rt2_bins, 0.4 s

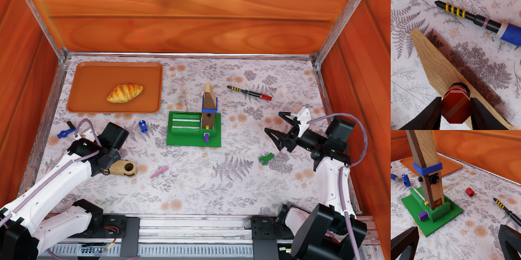R 288 -266 212, 65 72 -25, 74 -67 0, 77. L 201 297 110, 38 32 -87, 63 -78 -1, 25. Camera -146 5 957, 48 -2 -88, 0 -100 3

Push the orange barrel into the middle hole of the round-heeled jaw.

0 128 128 128 128 128 128 37 128 128 128 128 128 128 255
